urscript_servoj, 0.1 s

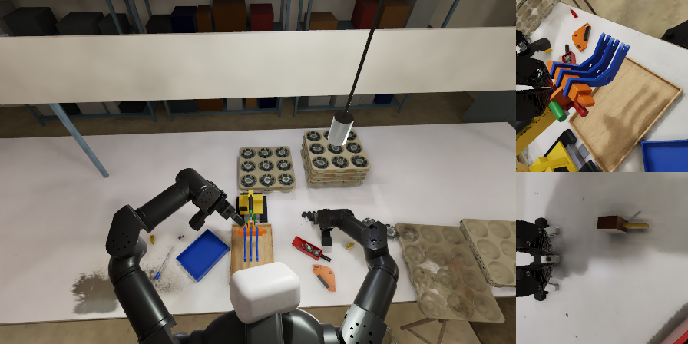R joints -85 -41 114 -62 64 -27 19, 629 -327 13, 50 2 -87, -4 100 0, 10. L joints -114 36 -99 -85 -74 -72 20, 463 56 300, -3 -49 -87, 80 51 -32, 0. Camera -57 16 1258, 64 -3 -77, -5 -100 0
servoj([-1.4833, -0.7208, 1.9908, -1.0853, 1.1130, -0.4738, 0.3233]) # right
rq_move(227) # right
servoj([-1.9903, 0.6316, -1.7336, -1.4798, -1.2974, -1.2480, 0.3419]) # left
rq_move(255) # left

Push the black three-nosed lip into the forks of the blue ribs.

servoj([-1.5066, -0.7417, 1.9875, -1.1171, 1.1073, -0.4916, 0.3406]) # right
rq_move(255) # right
